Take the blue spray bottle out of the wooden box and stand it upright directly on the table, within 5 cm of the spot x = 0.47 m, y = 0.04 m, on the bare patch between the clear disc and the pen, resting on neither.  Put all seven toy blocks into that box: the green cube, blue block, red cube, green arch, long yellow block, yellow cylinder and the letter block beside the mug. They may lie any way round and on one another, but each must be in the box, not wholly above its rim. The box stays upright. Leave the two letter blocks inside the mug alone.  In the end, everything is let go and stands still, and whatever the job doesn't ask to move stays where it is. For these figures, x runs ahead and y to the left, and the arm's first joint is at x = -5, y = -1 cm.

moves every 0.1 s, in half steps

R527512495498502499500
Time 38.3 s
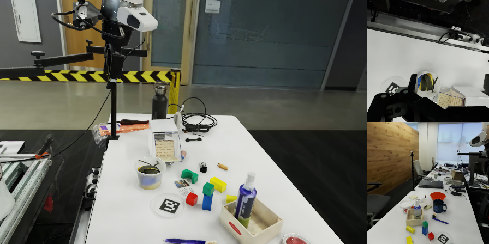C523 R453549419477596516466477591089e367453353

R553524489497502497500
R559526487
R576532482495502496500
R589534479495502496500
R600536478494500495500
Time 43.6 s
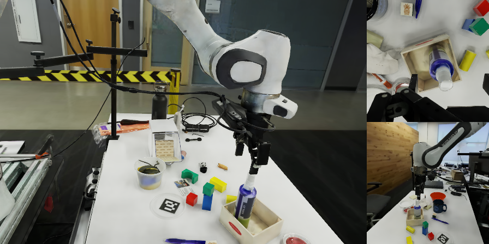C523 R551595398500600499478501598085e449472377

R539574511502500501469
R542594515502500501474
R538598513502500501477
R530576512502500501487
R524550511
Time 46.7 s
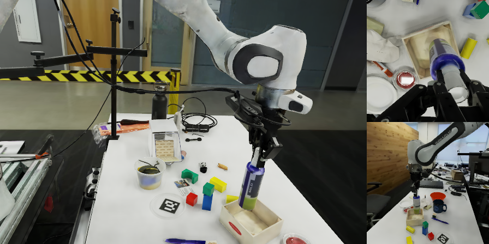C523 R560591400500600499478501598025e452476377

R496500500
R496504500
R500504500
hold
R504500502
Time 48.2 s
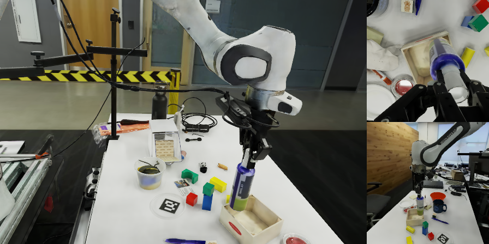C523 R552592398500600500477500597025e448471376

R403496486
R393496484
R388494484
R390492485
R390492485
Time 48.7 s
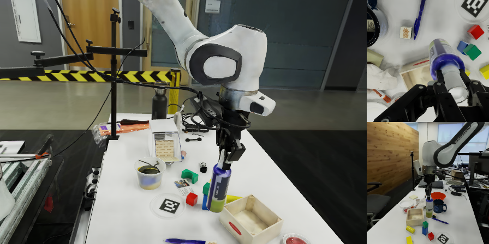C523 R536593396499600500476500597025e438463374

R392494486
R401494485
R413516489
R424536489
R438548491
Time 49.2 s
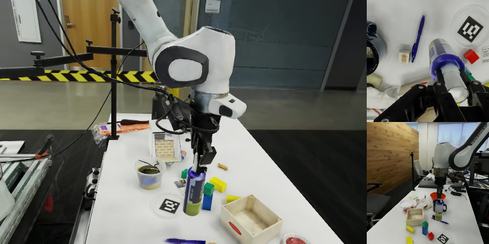C523 R519595394499600500476499597025e428457372

R458556496
R478552499
R495548502
R505544504
R508542506
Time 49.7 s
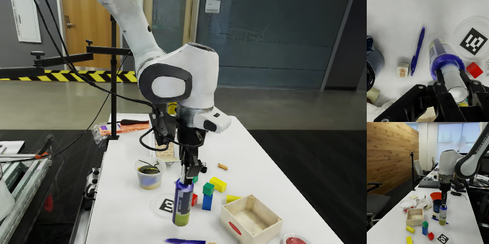C523 R511605392500600500475500597025e430458373

R510538507
R510534507
R511530509
R511526509
R511520509
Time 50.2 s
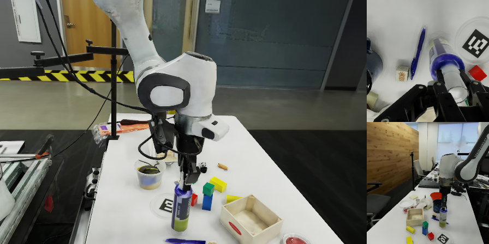C523 R511609392500600500476500597025e433459373

R511514509
R511510509
R513508510
R513514510
R513518510
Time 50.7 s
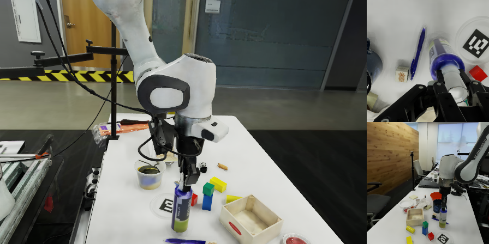C523 R511610392500600500476500597025e433460374

R511518509500504500532
R511514509500504500532
R512510508500504500532
R512508508500504500523
R512508508500504500513
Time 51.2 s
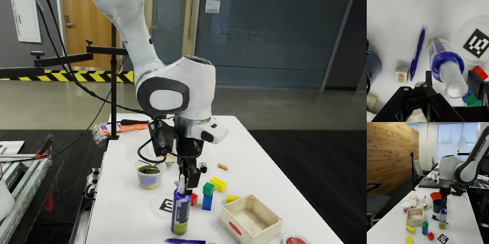C523 R511611392500600500476500597055e434460374

R510508507
R509510509
R507510508
R505508504
R504506502
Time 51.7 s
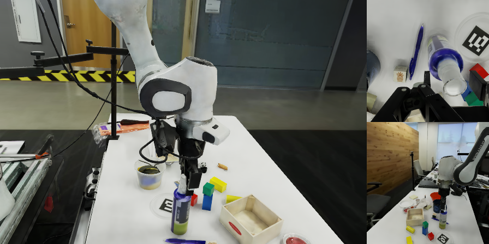C523 R512612393500600500478500598057e435461374

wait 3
R498496499
R498496499
R498496499
R498496499
R498496499
R498496499
R498496499
R499496497
R499496497
R499496497
R499496497
R499496497
R497498497
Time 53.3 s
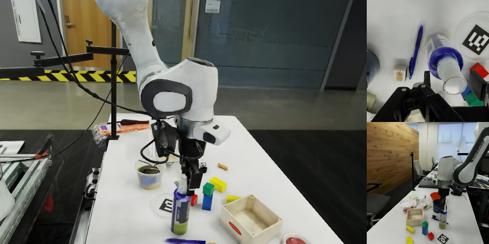C523 R513612393500600500478500598057e435461375

R496498498
R496500498
R495500497
R485486495
R477472494
R478450494
R484430497
R492396498
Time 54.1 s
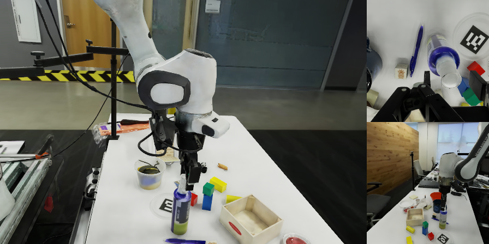C523 R512607393501600500478500598057e432459373

R496370500
R512390523499514502509
R527418547499528502509
R527458547498524504507
R532506559498526504500
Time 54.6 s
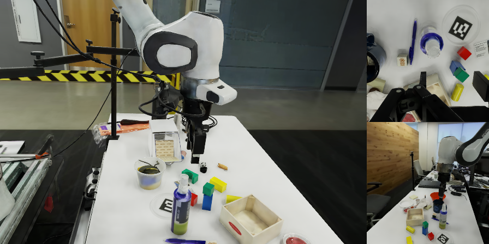C523 R514588398502600501489499599066e421454371

R540540562497530505500
R544556562497532505500
R552568568496534505500
R561572574497534503500
R562568572497532503500
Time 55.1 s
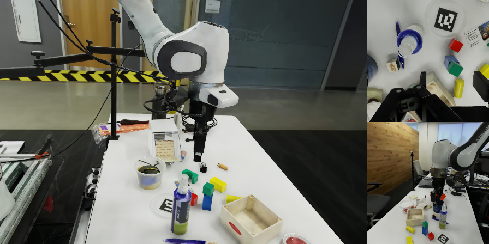C523 R519594408500600501510499600066e429458376

R564570576497534501500
R567572575497536501500
R562568570498534499500
R564572571498534499500
R565574574498536499500
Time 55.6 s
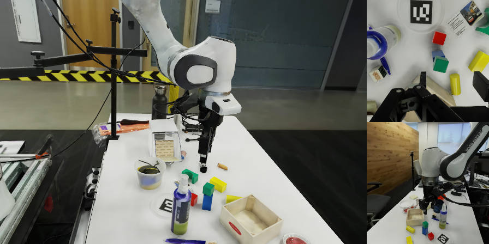C523 R526603420500600500531500595066e439466383

R562570570498534499500
R562572575499534502500
R561576578499536502500
R556572574499534502500
R554578575498536504500
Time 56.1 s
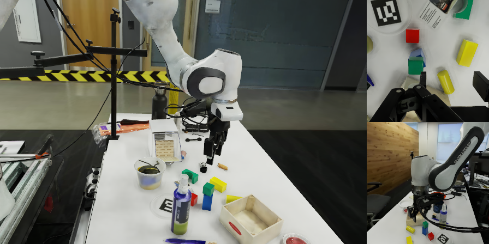C523 R535611431502600500551499586066e447476391

R550580573498536504500
R549580571498534504500
R537566554498524504500
R527568541498516504500
R521566532498512504500
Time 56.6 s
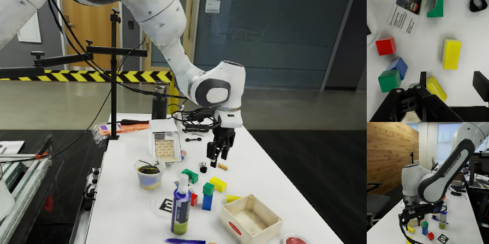C523 R541620440502600501565498576066e453487398

R515564525498510504500
R512562523498508504500
R510556522498506504500
R508550521
R506546520
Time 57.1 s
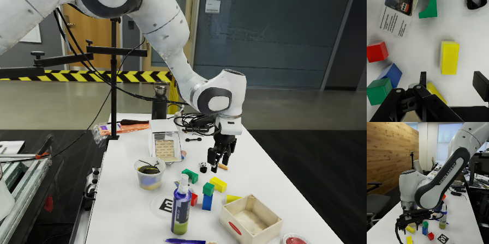C523 R543627442501600500568499574066e455493400

R505544518
R505544518498504504500
R505544518
R503538517
R500534515
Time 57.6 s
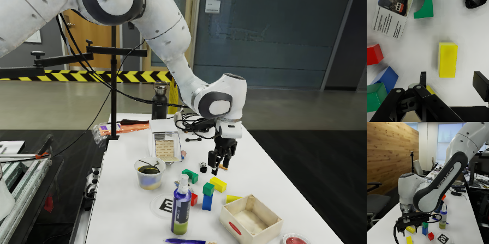C523 R544630443501600500569499573066e457496401

R499528513
R499526513
R497524512
R497524512
R498522510
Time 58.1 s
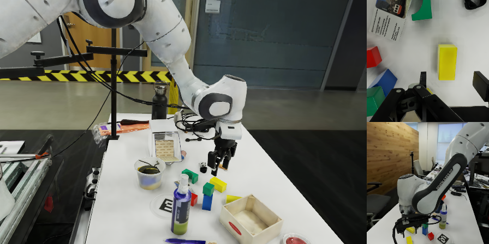C523 R544631444500600500569500572066e457497401

R498516508
R501510503
hold
R502496496
R502494496
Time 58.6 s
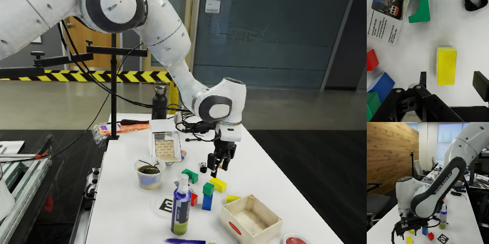C523 R544634445500600499569501572066e457500403

R498494499
R496496498
R496498498
R496498498
R496498498
R496498498
R496498498
R505524503
R515550505
R516566508
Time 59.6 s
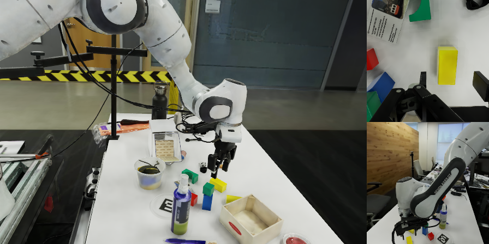C523 R544636444499600499569501572066e457501403

R516578509
R514568508
R509556509
R513534510
R515520511504500495500
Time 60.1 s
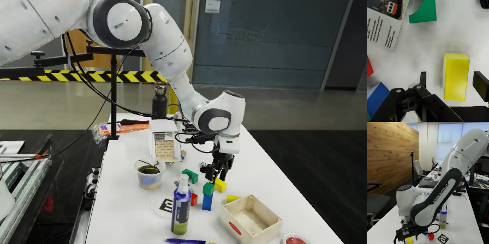C523 R543645443497600498569503572066e460508404

R517512512505500494500
R517508510505500494500
R516510509503500495460
R514512508503500495460
R511512509502500496460
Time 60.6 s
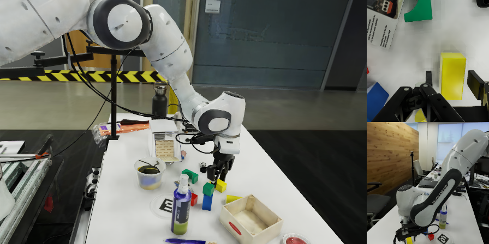C523 R545645444499600499569501572048e460508404

R508512506502500496460
R507508503501500498460
R505504503500500500468
R494486495500500500471
R483470490500500500471
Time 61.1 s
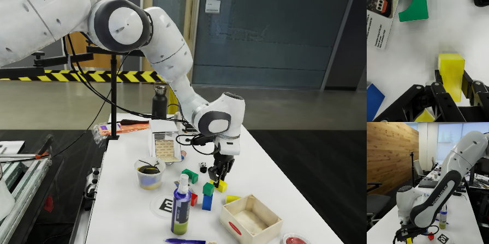C523 R546646445500600500569500572030e460509404

R483436490500500500471
R482400492
R485372493
R484356492
R475388487496500505490
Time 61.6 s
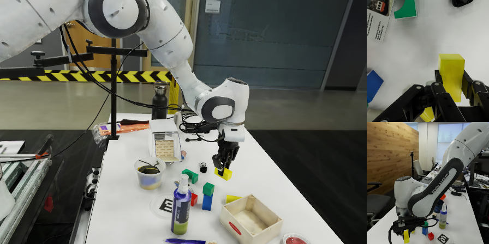C523 R549631447502600502569497572030e458502403

R470426480495500506490
R465464475493498506490
R465486475493498506490
R469492477494498504490
R472488479494500504490
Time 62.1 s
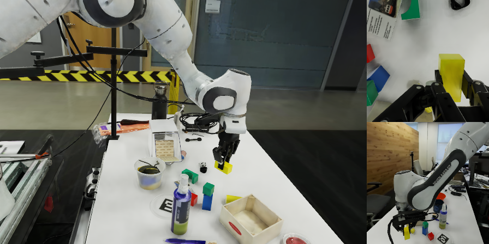C523 R547627446501600502569498572030e456496402

R477484483495500502490
R483484488
R487488494
R493494497
hold
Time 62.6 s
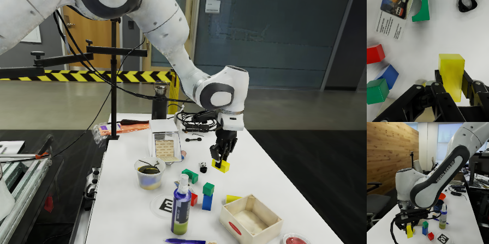C523 R544624445500600500569500573030e454493402

R503504499
R506506501
R506504501
R506504501
R506504501
R505504503
R505504503
R505504503
R516502483498486499490
R528500462495470497490
R538498445495456497490
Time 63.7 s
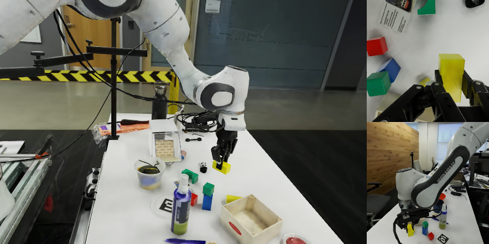C523 R545624442500600498566501576030e454493401

R545496435495448497490
R546496433495444497490
R544494437494444499490
R542494442494442499490
R542494447496442500490
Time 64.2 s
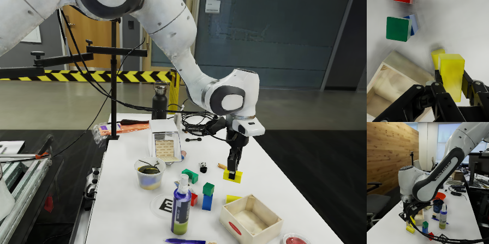C523 R552623428503600492539506592030e457493397

R542494447496442500490
R542494447495442502490
R543494445493442501490
R543496445493440501490
R545496446492440503490
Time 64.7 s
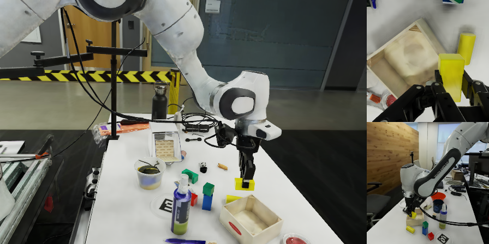C523 R560621414507599486503514599030e460493391

R547498447494442504490
R551498446494442504490
R551500446493442506490
R552508445491442505490
R551514446490442507490
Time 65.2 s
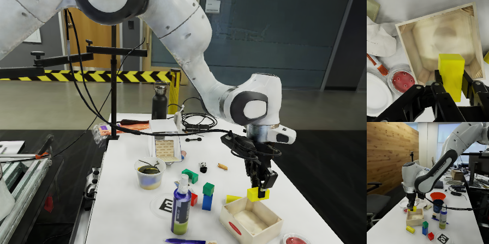C523 R567620402510598482473520594030e462494386

R544544456493452506490
R538570469495460506490
R532584482496468505490
R525588494499476502490
R522580506503484499490
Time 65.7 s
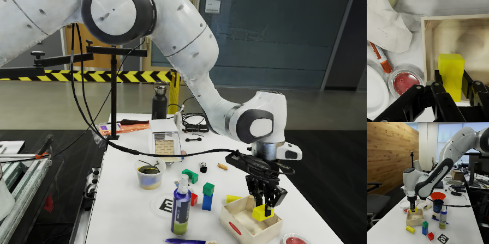C523 R571629394509597478452523585030e467502383

R519568511503488497490
R519554511503492497490
R518542508504492495490
R518534508504494495490
R518530508504494495490
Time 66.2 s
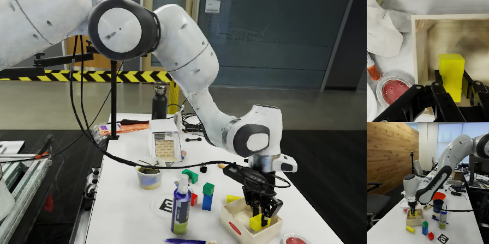C523 R570639394510597479450523583030e469509384

R517526506503494497490
R517526506503494497490
R517520506504494495490
R517514506504494495490
R517510506504494495490
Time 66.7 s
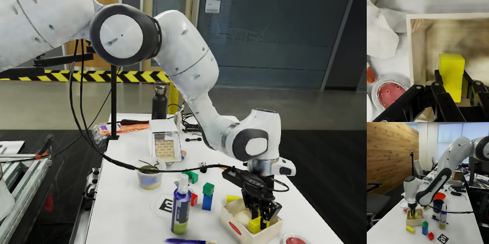C523 R570643394510597479450523583030e469511384

R515506505503496497490
R516512503503496497490
R516516503503496497490
R514516504503496497514
R511514505503496497509
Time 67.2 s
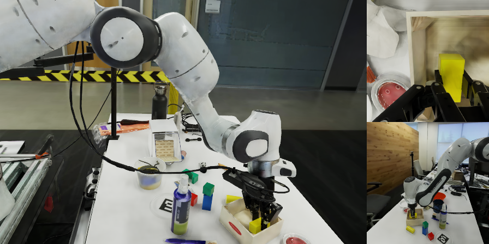C523 R571644394510597479450523583033e470512384

R511510505503496497509
R511506505503496497500
R511506505
R509506504
R507506503
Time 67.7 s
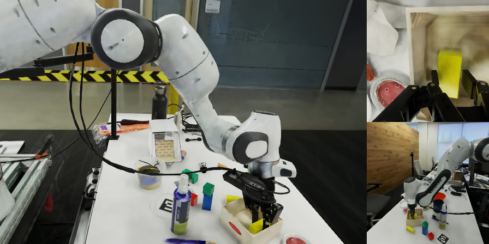C523 R572644395511597480450523583038e470513384

R504506502
R501504503
R501500503
R500500504
R498498504
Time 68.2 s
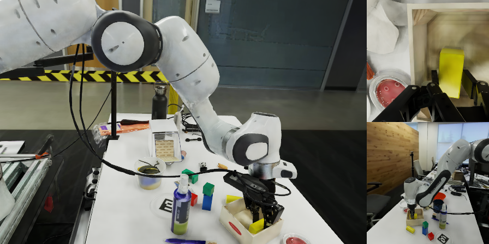C523 R573645395512597480449523583038e470514383

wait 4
R487486499
R478472496
R479448497
R481424498
R473400516502510501500
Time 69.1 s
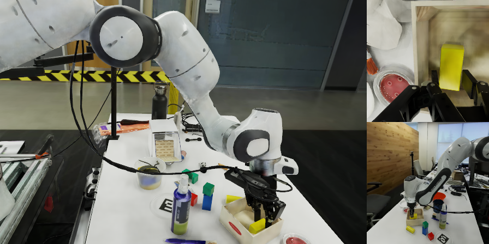C523 R574640395514597481449523583038e469511384

R459388536505518503500
R438410558507530503514
R421436572507540503514
R422464559505536504511
R421482558505540504500
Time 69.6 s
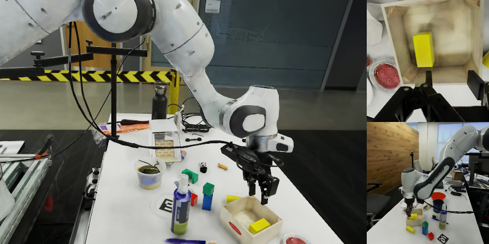C523 R570629407513598486460518590053e466501386

R423488557505544504500
R435488541503538503500
R434484547502540501500
R432482552504542502500
R440480541502538501500
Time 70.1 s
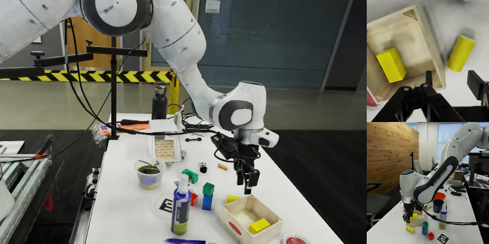C523 R561630421509599490482512598053e463499392

R435480545502540501500
R432480548504544502500
R439480538502538501500
R432480539502540501500
R424480540502544501500
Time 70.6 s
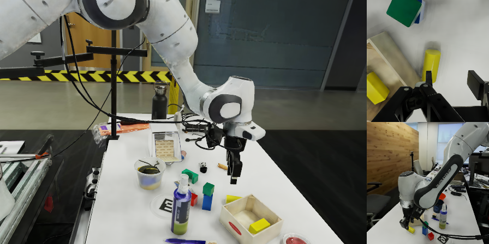C523 R553629431506599492500508600053e460497396

R431482530502538501500
R424482531502540501500
R419482533504542502500
R428480522502538501500
R422480526502540501500
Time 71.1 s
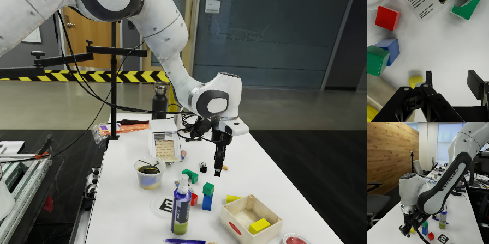C523 R541629442503600495523504597053e455493401

R418480531503544499500
R427480524503538499500
R422482526502538501500
R423482524502538501500
R428482522502538501500
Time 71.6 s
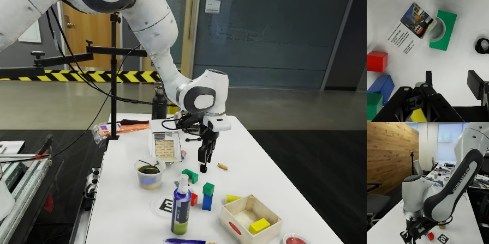C523 R532629450501600498541501591053e451490405

R436492515502534501500
R446498508500528500500
R456504500500524500500
R465504495498520499500
R472502494498518499500
